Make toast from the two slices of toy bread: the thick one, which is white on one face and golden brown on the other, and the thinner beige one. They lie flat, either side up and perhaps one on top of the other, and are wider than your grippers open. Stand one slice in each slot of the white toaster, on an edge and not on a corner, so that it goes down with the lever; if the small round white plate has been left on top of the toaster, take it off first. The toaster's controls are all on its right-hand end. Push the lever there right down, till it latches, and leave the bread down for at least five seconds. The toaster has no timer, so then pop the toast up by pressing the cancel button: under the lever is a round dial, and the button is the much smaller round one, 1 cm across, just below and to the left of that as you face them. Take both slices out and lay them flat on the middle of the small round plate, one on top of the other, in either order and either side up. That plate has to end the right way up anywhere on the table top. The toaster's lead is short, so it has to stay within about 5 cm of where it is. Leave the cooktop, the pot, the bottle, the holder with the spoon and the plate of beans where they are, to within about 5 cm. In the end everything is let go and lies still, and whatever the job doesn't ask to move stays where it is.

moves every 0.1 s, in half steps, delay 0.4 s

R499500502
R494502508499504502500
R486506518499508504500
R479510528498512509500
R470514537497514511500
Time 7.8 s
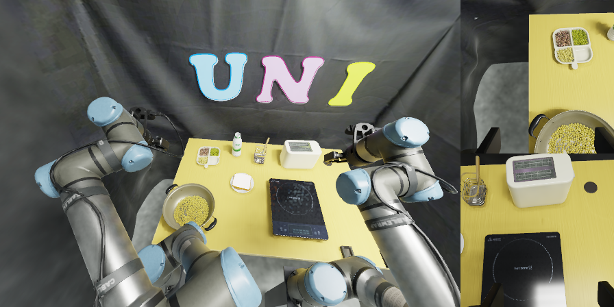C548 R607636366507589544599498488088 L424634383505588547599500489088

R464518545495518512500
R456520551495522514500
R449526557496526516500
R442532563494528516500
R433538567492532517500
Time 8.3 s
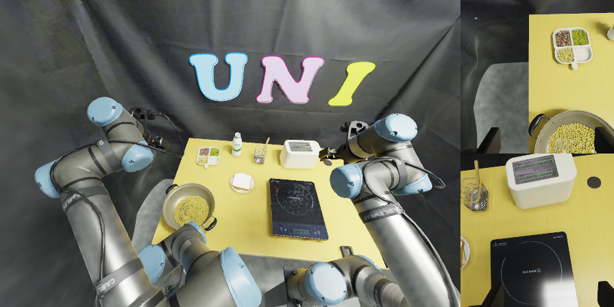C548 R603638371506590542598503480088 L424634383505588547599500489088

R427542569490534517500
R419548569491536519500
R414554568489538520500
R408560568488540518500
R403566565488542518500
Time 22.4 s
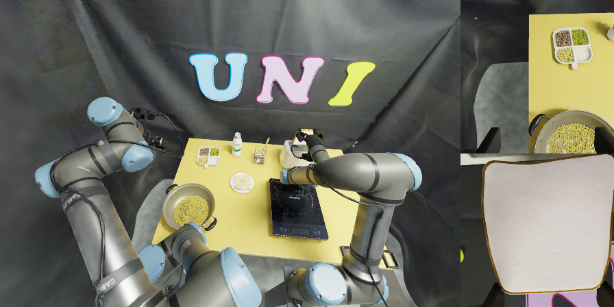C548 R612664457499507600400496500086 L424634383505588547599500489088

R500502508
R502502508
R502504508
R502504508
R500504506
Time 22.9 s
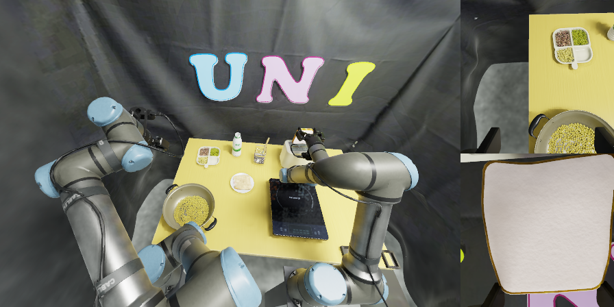C548 R613664459500506600400496501086 L424634383505588547599500489088

R500504506
R500504506
R502504508
R502504508
R502504508
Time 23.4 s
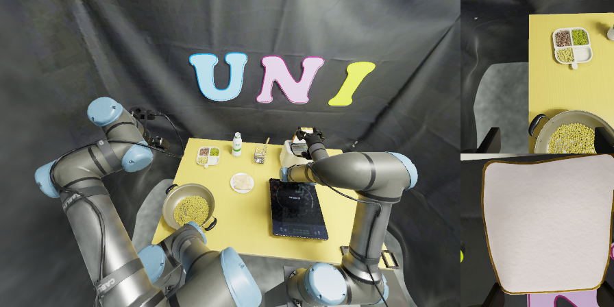C548 R613664460500506600400496501086 L424634383505588547599500489088

R500504506
R500502506
R501502504
hold
R501504502
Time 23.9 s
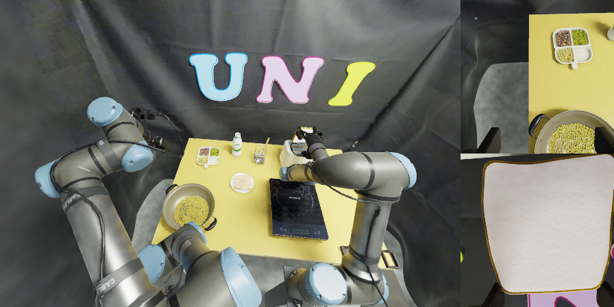C548 R613665461500506600400496501086 L424634383505588547599500489088

R499504502
hold
hold
hold
R501508498
R503516495
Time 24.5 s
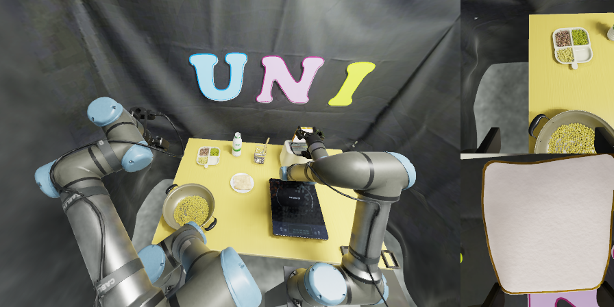C548 R613665462500506600400496501086 L424634383505588547599500489088

R503528495
R503532497
R502534499
R501534498
R501534498
R501534498
R502534499
R502526499
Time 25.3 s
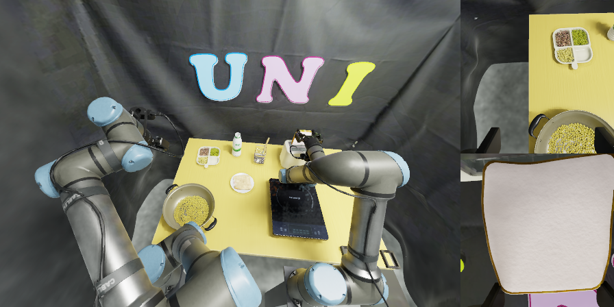C548 R613670461500506600400496501086 L424634383505588547599500489088

R500518500
R500512500
R500512500
R500508500
R500506500
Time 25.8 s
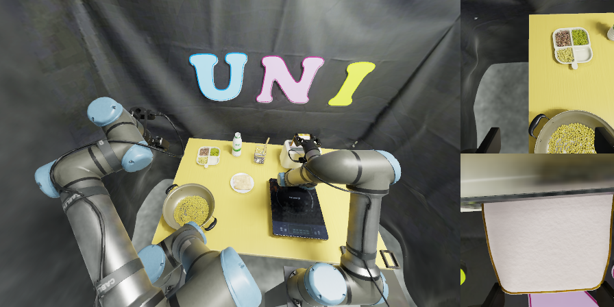C548 R614678461500506600400496501086 L424634383505588547599500489088

hold
R500502500501500502514
hold
hold
R500500500
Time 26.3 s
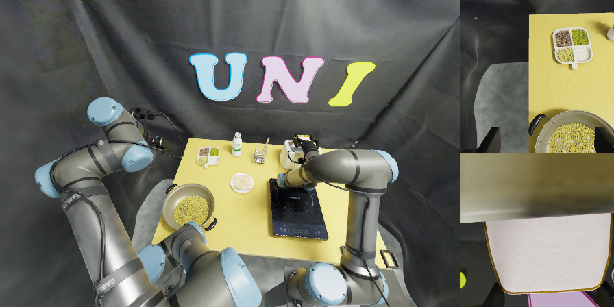C548 R614680461500506600400496501086 L424634383505588547599500489088

R500492500
R502484499
R500476500
R499474498
R499476496
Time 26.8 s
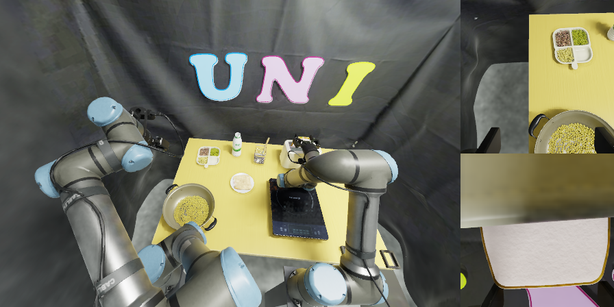C548 R614680461500506600400496501088 L424634383505588547599500489088

R498476494
R487462468495498497500
R475446443490496492500
R463432415487494489500
R459430407485494490500
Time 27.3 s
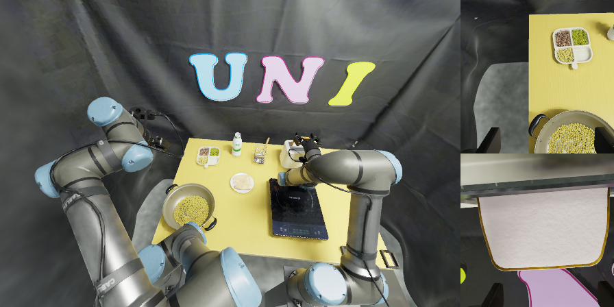C548 R613676461500506600400496501088 L424634383505588547599500489088

R458430402485494490500
R456428402485494490500
R456430402484494488500
R458430402485494490500
R458430402484494488460
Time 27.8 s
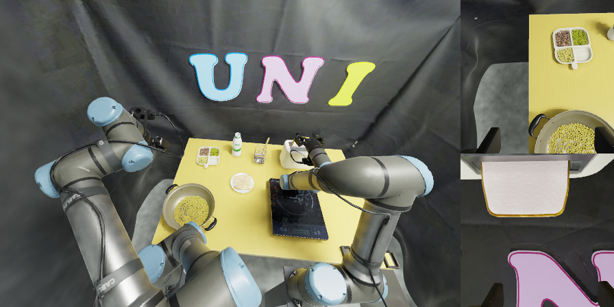C548 R607664446497515599400502497088 L424634383505588547599500489088

R458430402485494490460
R473454437490496492460
R488480472497498497460
R500502500500500500460
R500500500500500500460
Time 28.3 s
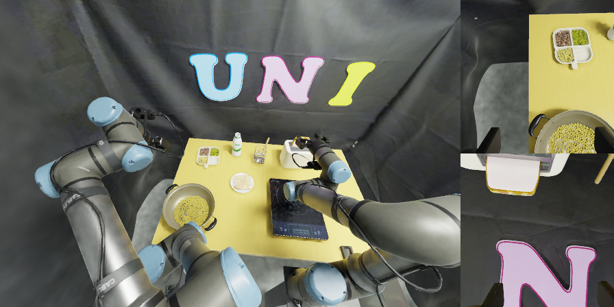C548 R597649424495528596401510492080 L424634383505588547599500489088

R500502500500500500462
R500500500500500500476
R500498500500500500491
R499502498
R499498498
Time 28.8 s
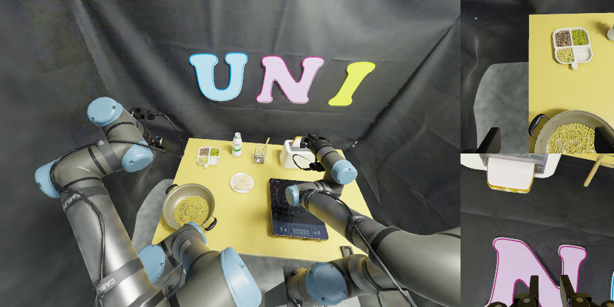C548 R595645419494531595401512490016 L424634383505588547599500489088

hold
hold
hold
R497504503
R488518511492496494500
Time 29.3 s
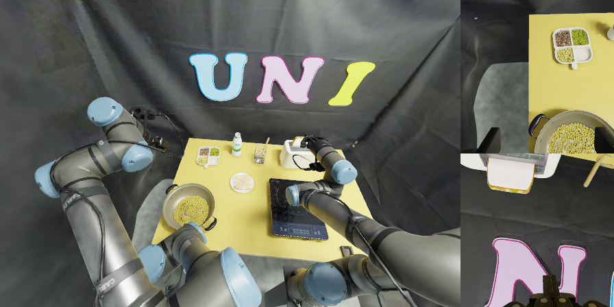C548 R594645419494531595401512490000 L424634383505588547599500489088

R473540524484492488500
R455562535476486479500
R438580539470482473500
R428596540464478466500
R418612536461474461500
R411624530456468458500
R406630521453462455500
R405634507450458453500
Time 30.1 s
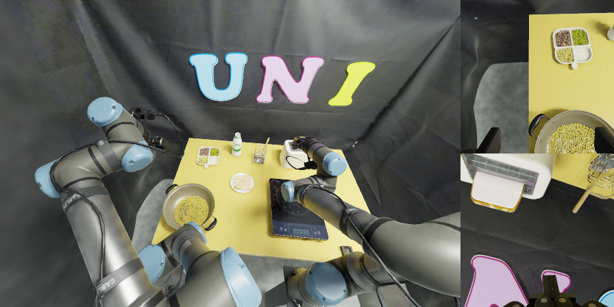C548 R586656424491547588405523479000 L424634383505588547599500489088

R405636494450454451500
R408632479450452451500
R415624469450450451500
R422614456451450455500
R433604449451450457500
